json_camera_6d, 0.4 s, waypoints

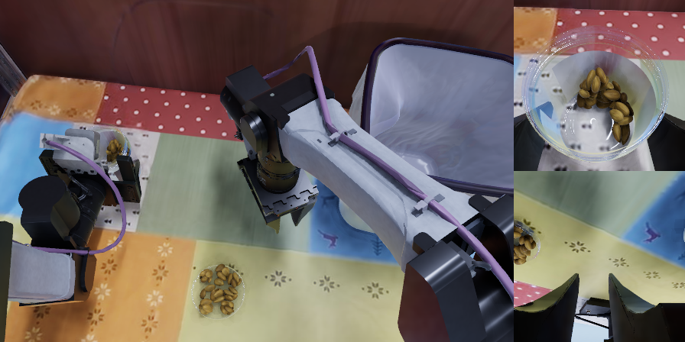R 41 75 650, -1 44 90, 92 -34 18, 28. L -257 -17 746, 8 -76 64, 100 8 -3, 86. Camera 719, 2 -43 -90
{"right": {"position": [0.041, 0.075, 0.650], "rotation": [-0.390, -0.828, 0.402, 0.921, -0.344, 0.184], "gripper": 0.028}, "left": {"position": [-0.257, -0.017, 0.746], "rotation": [0.030, -0.639, -0.769, 0.996, 0.083, -0.030], "gripper": 0.086}}

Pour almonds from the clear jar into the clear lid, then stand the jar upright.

{"right": {"position": [0.041, 0.075, 0.650], "rotation": [-0.391, -0.829, 0.401, 0.920, -0.345, 0.184], "gripper": 0.028}, "left": {"position": [-0.261, -0.006, 0.727], "rotation": [0.041, -0.619, -0.784, 0.995, 0.096, -0.024], "gripper": 0.087}}
